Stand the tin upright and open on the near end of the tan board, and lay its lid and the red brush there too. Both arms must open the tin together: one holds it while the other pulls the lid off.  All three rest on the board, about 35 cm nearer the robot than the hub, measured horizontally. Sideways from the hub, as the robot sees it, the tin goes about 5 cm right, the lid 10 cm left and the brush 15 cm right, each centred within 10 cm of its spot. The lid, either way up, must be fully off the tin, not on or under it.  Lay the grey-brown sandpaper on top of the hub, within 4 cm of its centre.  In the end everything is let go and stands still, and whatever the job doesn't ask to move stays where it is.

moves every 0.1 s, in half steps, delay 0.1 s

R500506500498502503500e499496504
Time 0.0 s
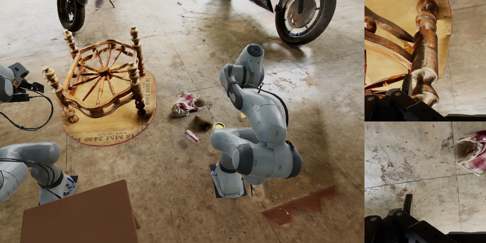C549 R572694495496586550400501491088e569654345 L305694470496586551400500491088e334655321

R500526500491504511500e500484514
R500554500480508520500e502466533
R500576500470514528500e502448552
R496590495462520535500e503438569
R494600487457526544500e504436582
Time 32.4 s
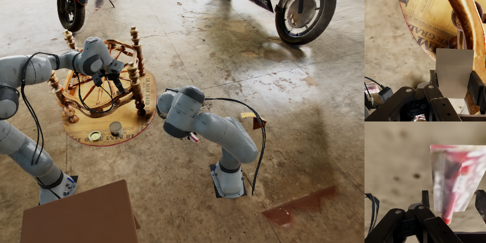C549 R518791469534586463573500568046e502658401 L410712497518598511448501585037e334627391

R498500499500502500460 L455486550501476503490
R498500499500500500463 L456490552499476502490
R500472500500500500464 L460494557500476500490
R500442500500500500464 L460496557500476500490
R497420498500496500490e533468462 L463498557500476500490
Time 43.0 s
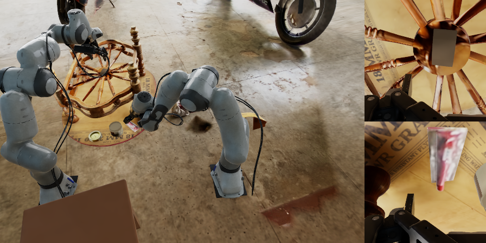C549 R419764488463587533434500425088e518644422 L364705561504598520402500517088e342642429

R499510502
R498502503
hold
hold
hold
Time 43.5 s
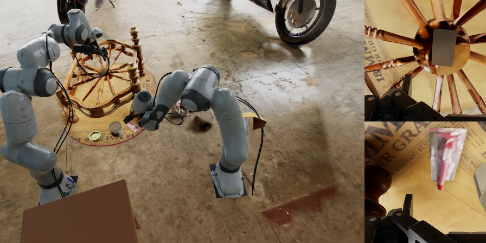C549 R419766488463587533434500425088e519643421 L364705561504598520402500517088e342642429

hold
hold
hold
hold
hold
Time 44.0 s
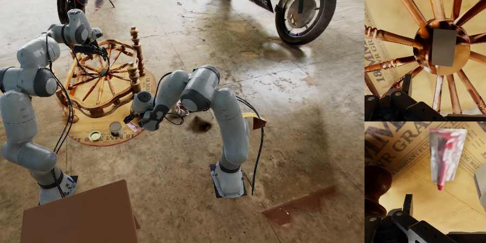C549 R419766488463587533434501425088e519643421 L364705561504598520402500517088e342642429

hold
hold
hold
hold
hold
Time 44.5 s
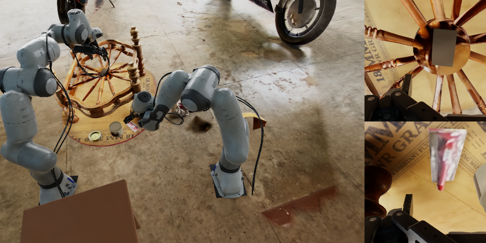C549 R419766488463587533434501425088e519643421 L364705561504598520402500517088e342642429

hold
hold
hold
hold
hold
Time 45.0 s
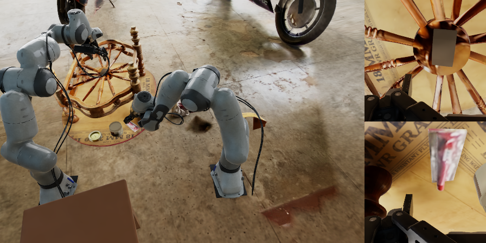C549 R419766488463587533434501425088e519643421 L364705561504598520402500517088e342642429

done
